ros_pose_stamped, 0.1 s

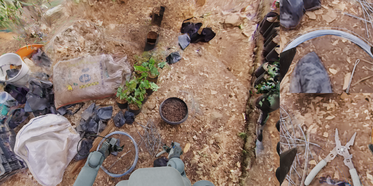R 318 -207 179, 55 -13 -83, -35 -93 -8, 101. L 386 194 165, 52 -42 -74, -59 -80 4, 101. Camera 62 34 1529, 48 -2 -88, -7 -100 -2
right_pose: {position: {x: 0.3180, y: -0.2072, z: 0.1788}, orientation: {x: 0.938, y: -0.181, z: 0.295, w: 0.014}}
right_gripper: {position: 0.1014}
left_pose: {position: {x: 0.3864, y: 0.1938, z: 0.1647}, orientation: {x: 0.889, y: -0.284, z: 0.334, w: 0.129}}
left_gripper: {position: 0.1014}

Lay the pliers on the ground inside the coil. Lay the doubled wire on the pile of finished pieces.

right_pose: {position: {x: 0.3312, y: -0.2052, z: 0.1582}, orientation: {x: 0.935, y: -0.264, z: 0.238, w: 0.014}}
left_pose: {position: {x: 0.3762, y: 0.1926, z: 0.1375}, orientation: {x: 0.876, y: -0.364, z: 0.282, w: 0.145}}
